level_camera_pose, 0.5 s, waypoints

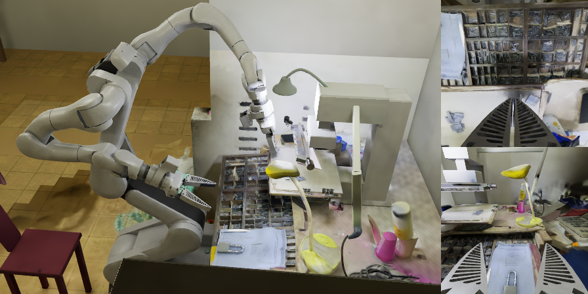R -36 1058 1232, 93 36 -11, -12 0 -99, 119. L 225 1072 1541, 30 95 -3, 10 0 99, 3. Camera 1217, 0 56 83, 100 0 0
R491764558593536489488500401119 L556768635530595497510500599003

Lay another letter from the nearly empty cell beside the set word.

L556770636531595497510500599016
